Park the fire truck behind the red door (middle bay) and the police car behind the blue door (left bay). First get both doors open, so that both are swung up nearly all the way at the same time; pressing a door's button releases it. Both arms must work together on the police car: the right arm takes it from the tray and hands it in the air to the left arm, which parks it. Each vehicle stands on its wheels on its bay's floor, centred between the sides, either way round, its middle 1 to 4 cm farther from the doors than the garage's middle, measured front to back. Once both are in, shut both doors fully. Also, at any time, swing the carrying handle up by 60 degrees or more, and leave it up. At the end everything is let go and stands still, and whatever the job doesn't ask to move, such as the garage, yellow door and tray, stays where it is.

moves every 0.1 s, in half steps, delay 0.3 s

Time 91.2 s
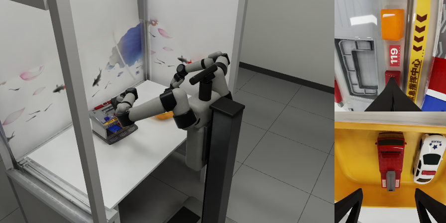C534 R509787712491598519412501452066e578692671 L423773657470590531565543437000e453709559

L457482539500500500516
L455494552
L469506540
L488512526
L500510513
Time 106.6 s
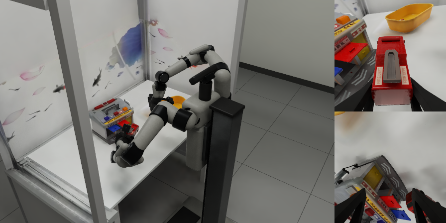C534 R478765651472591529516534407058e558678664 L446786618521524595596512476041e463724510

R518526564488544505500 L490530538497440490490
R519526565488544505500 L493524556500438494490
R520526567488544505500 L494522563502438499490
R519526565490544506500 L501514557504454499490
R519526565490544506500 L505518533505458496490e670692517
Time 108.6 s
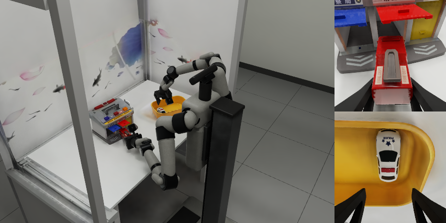C534 R492786705491598519411501455058e568693671 L440799631447531579583500555041e502772517

hold
hold
hold
hold
hold
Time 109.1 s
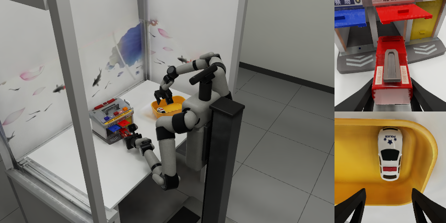C534 R492786705491598520410501455058e568693671 L440799631448531579584501555041e502773518

hold
R499512498 L491498521500496500490
R499526498 L484496540498492501490
R500550497497500500500 L479494549501490502490e517528569
R497564497 L474490546501488502490e528528573
R496570493 L477496544502488499490
R495568491 L477502541500490500490
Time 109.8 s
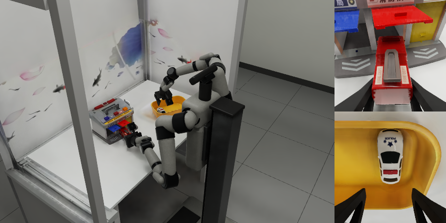C534 R493791706492598519410501457058e567696672 L438798636444530577581502558041e503775524

R495550494 L474498538500488500490e519514568
R495536497 L473498536500488500490e530514572
R493514498 L479498537503490497490
R493502498 L481508530502490499490
R494498500 L478504527500490500490e517502557
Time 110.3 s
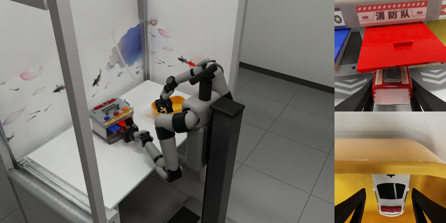C534 R493805705493598519410501457058e563703672 L431798646436530571575502566041e508780540

R494498500 L477498528501490502490e525500563
R496498498 L487498519
R496498498 L499504508
hold
hold
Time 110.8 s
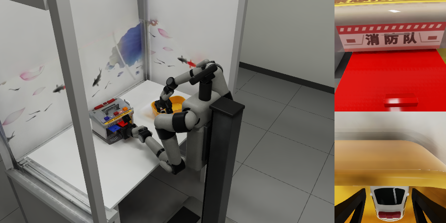C534 R493806705492598518410501457058e563704672 L427799652432531566570501572041e512781552

hold
hold
hold
hold
R501500502500500500469 L502502499499500498515
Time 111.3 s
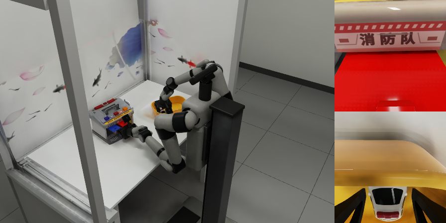C534 R492806705492598518410501456058e562704672 L427799652432530566570501572041e512781554

R501502502500500500469 L503504500499500498515
R501502502500500500481 L503504500499500498512
R503502500500500500487 L502506499e530500519
R503502500500500500487 L502504499e530500519
R503502500500500500487 L503502500
R504502499 L512500490500502497500
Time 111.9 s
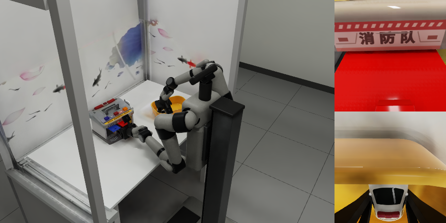C534 R492806705491598519410500456040e562705672 L427800652432531567571503571054e513781554

R504502499 L522500476
L528504471500506497500
L536516472498508494500
R502486499 L529510475499518498500e525502465
R502468499 L523502483503528500500e510500460
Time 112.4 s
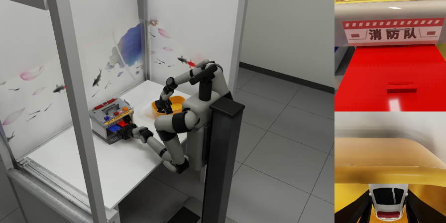C534 R492806705491598519410500456040e563704672 L429800649433530567571501570054e517781552

R500440500 L510504484501524502460
R504418507 L506502492500518500460
R503406510 L506498498500516500460
R504408507 L504496499500514500480
R504428505 L499496496500508500500
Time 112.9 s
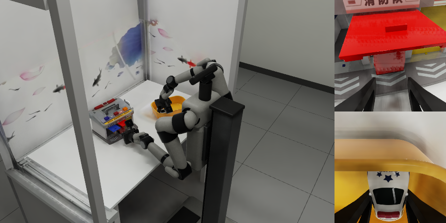C534 R492799704491598518410500456040e565701672 L435802645446531578583500556020e519782543

R503444503 L500494500
R503470500 L489496509501496502500
R503484500 L477496520503492503500
R503490500 L471496525505490503500
R503490500 L474494528505490503500
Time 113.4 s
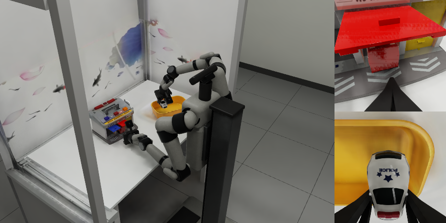C534 R492785705491598519410500457040e568693671 L435802645452531582586500551000e517782542

R503492500 L472496526504488505500
R501492502 L472496526504488505500
R500494500 L475496526504490502500
R500494500 L475494526504490502500
R500498500 L472494526505488503500
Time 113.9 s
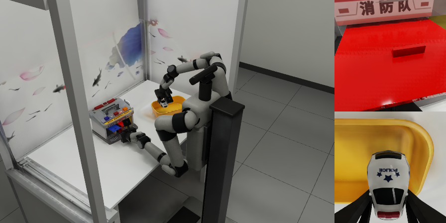C534 R492784705491598519410500456040e568692671 L428802651443527578581501558000e514781550

L472494526505488503500
L483496517501494502500
L491496505
L502500487500502500500
L511502480500506500500
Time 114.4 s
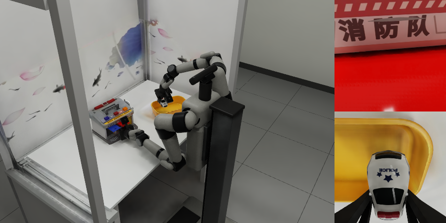C534 R492784705491598519410500456040e569692671 L423802658438523575577500564000e512781557

L518504474497510500500
L520510475497510497500
L519508476497510497500
L519506476499510498500
L520506475499510498500
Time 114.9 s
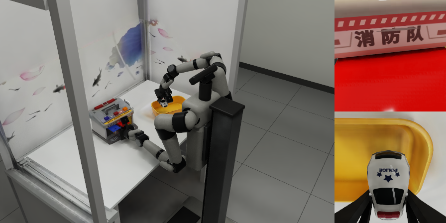C534 R492784705491598519410500456040e569692671 L425800654442522578580501560000e513781553

L519506473497510497500
L521502463495512497500
L525498452495514497500
L530496440492518497500
L535496430490520495500e503488418
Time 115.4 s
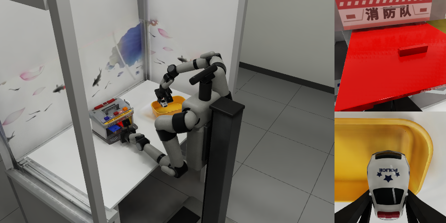C534 R492784705491598519410500456040e569692671 L430801648450524583586501552000e514781544

L528496444492516497500e500486432
L524500461492514497500
L514502480496506495500
L505500490
L503504497
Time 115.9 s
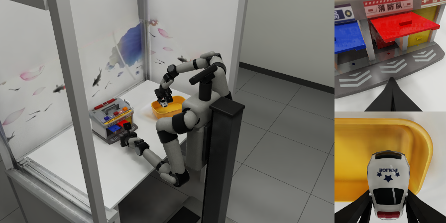C534 R492784705491598519410500456040e568692671 L436799635462530588592501539000e515780530

hold
hold
hold
hold
hold
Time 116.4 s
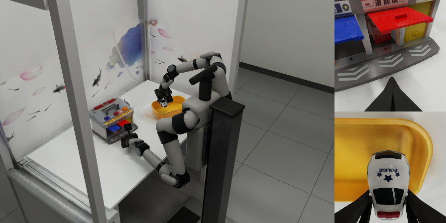C534 R492784705491598519410500456040e568692671 L437799634463531588592501538000e515779527

hold
R494496487502490499490 L507490481500514500540
R491492474504482499490 L516482460500526500540
R482488452509468498490 L526472433500544503540
R476486439510456497490 L543468421501558502531
R476488436512454495490 L538462433502562509518
R475486434512454495490 L537458460506560513507e447460448
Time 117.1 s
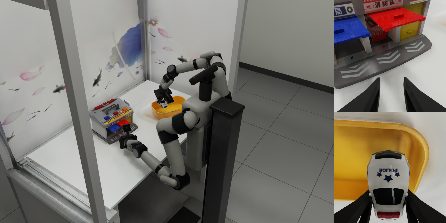C534 R491782700490597521416503446040e568691670 L440795627480530593598500521043e513777521

R471486427512452495490 L526456488513558518500e432468474
R473486431512452495490 L511454498515554524500
R473486431512452495490 L511448509516554525500
R474486430512454495490 L510446512519554526500
R474486430512454495490 L508446512519554526500
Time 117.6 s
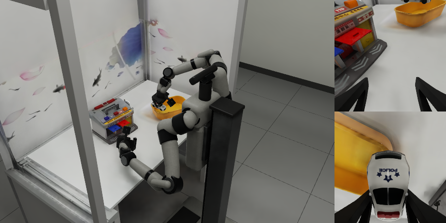C534 R486779685485595526444514418040e566687669 L448785617526524593594514470060e502769510

R474488430512452495490 L506446510519554526500
R476488429512452495490 L502454509515542521500
R477488427510452497490 L498464507510528515500e434458515
R476488429512452495490 L500480506507514508500e451458495
R477488430510454494490 L496498498
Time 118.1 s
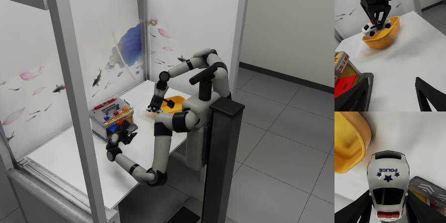C534 R479776669478593530481526405040e560685667 L451773619562520575566538435060e486765516

R476490426510452494490 L492498499
R476488426512452495490 L496498501e484476490
R477488427512452495490 L496498501e480472489
R480490428510452494490 L494500500
R480490428512452492490 L496494501
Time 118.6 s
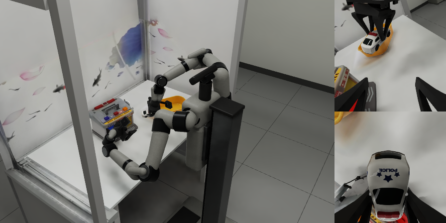C534 R473773653470591529521536409040e553684665 L452771620567520572560542432060e478760517

R479490426513452494490
R483492441509462495490 Le484476490
R491496455505474496490 Le481474490
R499498480503488497490
R502500490502494499490
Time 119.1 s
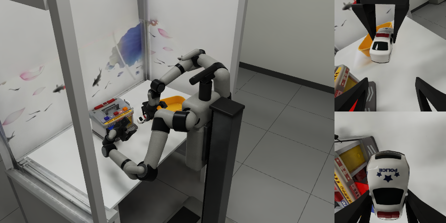C534 R467770636463590524555542428040e544683662 L452770620567519572561542433060e476757516

R505502496
R505502496
R505502496
R503502497
hold
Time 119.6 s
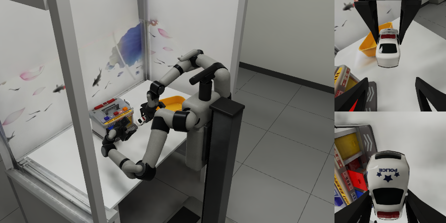C534 R467770634463590524559543432040e542683661 L452771620567520572560542432060e474755515

hold
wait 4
L517496517
L533494532498500501500
L545494537
L540492534
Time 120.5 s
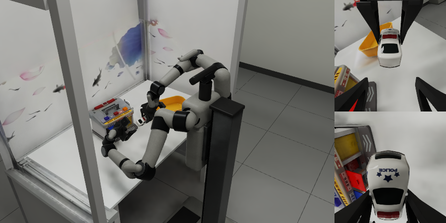C534 R467770634463590524560543432040e542683660 L452770621566519573561542433060e474755515

L536494533
L536494530
L521494519
L508496506
L500498503498500501465
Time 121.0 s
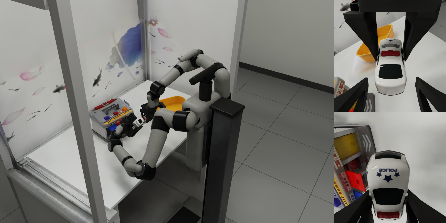C534 R467770634463590524560543432040e542683660 L462770629566521572560542432060e475756516

L498500501498500501465
L498500501498500501479
L501500502498500501486
L501500502498500501486
L500500500498500501486
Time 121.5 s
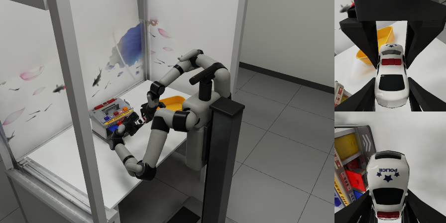C534 R467770634463590524560542432040e542683660 L463769630567521572560542432040e475756517

R499498498500500500520
R499496498500500500520
R499496498500500500515
hold
hold
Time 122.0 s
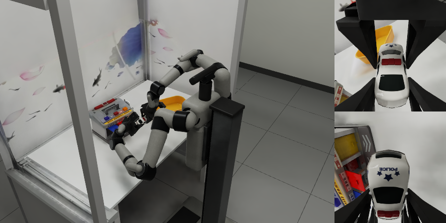C534 R467770634463590524560542432057e542683660 L463770630566522572560542432040e475756517

hold
R507480496
R516462491
R519440489498506501483 L487500488
R521428500497512503483 L472500477
R503446510487528506491 L449508459497494497490
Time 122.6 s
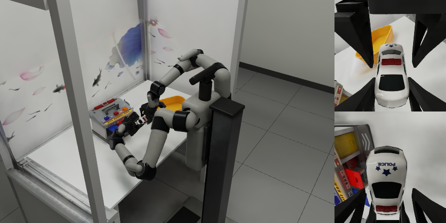C534 R469767631463590522561541433058e543681660 L463770630566522572560542432040e475756516

R486470520478542508500 L436520447495488494490
R468486530469552510500 L439538444488470486490
R464492531465556512500 L450552448483454477490e526472435
R462496533464560513500 L458562449481446472490e534470429
R465500530465560512500 L460562447479446473490
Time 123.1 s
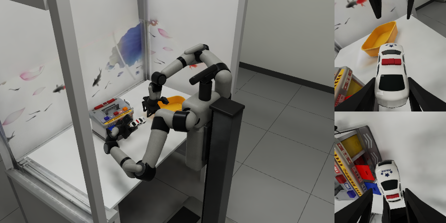C534 R469756632465592518540532414040e548675659 L450771621559521578568539438040e476753511

R464498531465558512500 L460562450479446473490
R464498531465558512500 L465564453481446472490
R463500534464560510500 L468560469486444475490
R465500533464558510500 L470552484489442481490
R465498533464558510500 L477542510493440485490
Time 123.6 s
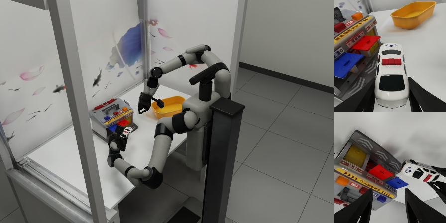C534 R459756637461592507490503401040e551678662 L437784609520525595596513477040e485750499

R466500534464560510500 L475530526497438490490
R466500534464560510500 L482524547500438494490
R469502534464558510500 L477516559501436502490
R468502533464558510500 L480504551503450503490
R468504533465558509500 L482494537505464503490
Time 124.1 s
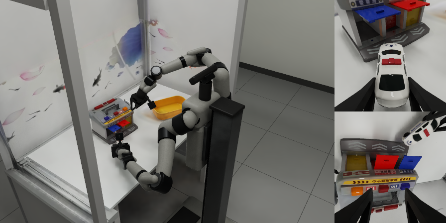C534 R449755642454589498445469422040e553684666 L431797611471532590595500531040e494757499

R469504529464556507500 L480492514501482504490
R470502526462556509500 L495500507
R467502523464556510500 L496504498e518510508
R467504520462556511500 L496504498e521514509
R465502514462554511500
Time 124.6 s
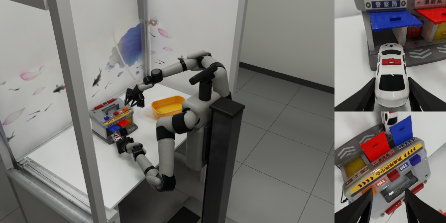C534 R440754651444583498420446473040e553691669 L429797620448530580584499554040e498767510

R465504517464554510500 L502504499
R465504517464554510500
R463504516462554511500
R473506515470542508500 Le518510508
R484510512479530503500 Le519510507
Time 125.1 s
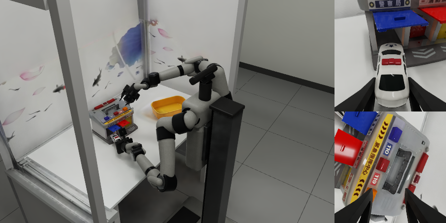C534 R431753657435576503428438531040e549701670 L427797619447530580584501555040e500769510

R492508507489516502500
R497504503496506501500 L501494502
R503504503 L500496500
R503504503
R501504504
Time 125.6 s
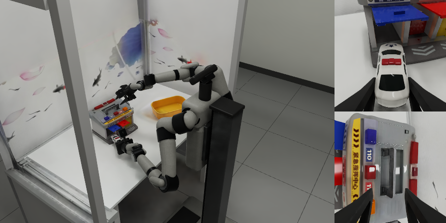C534 R427754659433574505440442555040e544708669 L428799619448531580584500555040e502770511

R501504504
hold
hold
hold
hold
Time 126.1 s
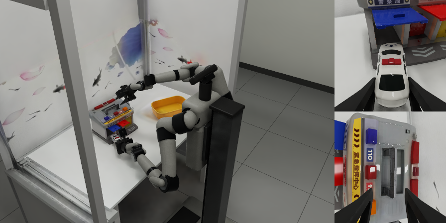C534 R427754659433574505440442555040e544709669 L428798619448530580584501555040e502770513

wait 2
L492498518499494498490
L482498537497488497490
L475494548500486497490
L469494540500486500490e502526564
L470498536498486501490e511526565
L477500538502488499490
L479500537502488499490
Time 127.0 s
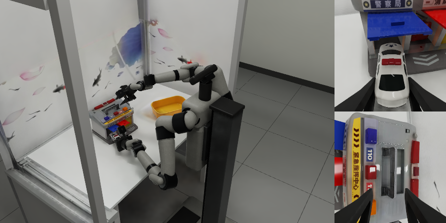C534 R427754659433574505441442556040e544709669 L424798626442532575579501561040e501774521

L472498532500488500490e511516562
L478500532500490500490e519516562
L482502531502490499490
L482502528502492499490
L481502527500492500490
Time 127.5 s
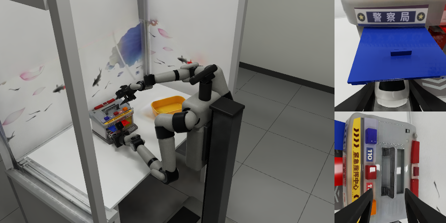C534 R427754659433574505441442556040e544709669 L418799634435533568572500569040e502778534

L487498516e514506538
L497498508e519506526
hold
hold
hold
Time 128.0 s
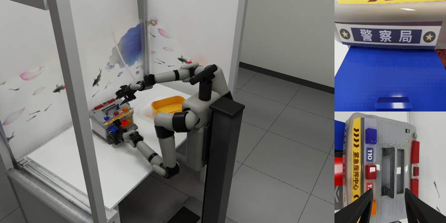C534 R427754659433574505441442556040e544709669 L415799639431532565569500573040e503780544

hold
L503504500500500500516
L501506502500500500516
L500508500500502500512
L500508500e521504516
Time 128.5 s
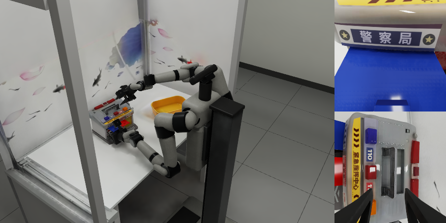C534 R427754659433574505441442556040e544709669 L415799639431532565569500573042e505780545

Le521504516
hold
L513500491502502499500
L523500480501506502500
L528506474501508502500
